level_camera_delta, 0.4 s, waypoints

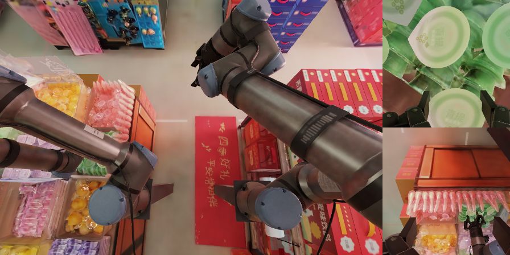R -3 541 395, -50 87 0, -1 0 -100, 87. L -556 946 231, 1 100 0, -60 0 80, 61. Camera 1017, -2 95 32, 100 2 0

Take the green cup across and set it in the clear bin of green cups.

R500500500500500500501 L499505500500500501515
